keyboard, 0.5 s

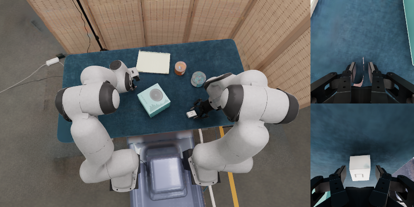R 256 1115 323, -61 77 -19, 30 0 -95, 55. L -174 1122 529, 16 98 6, 37 0 -93, 25. Camera 1146, -1 94 33, 100 1 0

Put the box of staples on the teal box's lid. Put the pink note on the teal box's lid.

R> r2 w1 x54 L> r3 x25
